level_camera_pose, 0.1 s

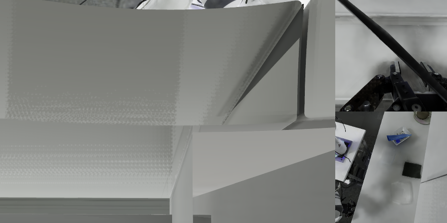R -205 1470 337, 1 81 -58, 100 0 0, 35. Camera 1371, 0 97 22, 100 0 0
R449867334501581442600500500035

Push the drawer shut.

R447869332499582443600500499035
